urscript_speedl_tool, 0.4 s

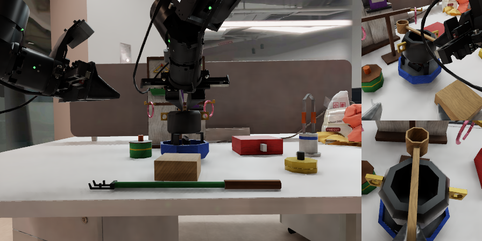R 9 -17 504, -1 57 82, 100 0 1, 7. L -140 -37 424, 69 26 67, 70 0 -72, 50. Camera 118, 0 3 100, 100 2 0

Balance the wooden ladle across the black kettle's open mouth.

speedl(in_tool([-0.001, 0.000, 0.000, 0.00, 0.00, 0.00]), a=5) # right
rq_move(255) # right
speedl(in_tool([0.000, 0.000, 0.000, 0.00, 0.00, 0.00]), a=5) # left
rq_move(107) # left
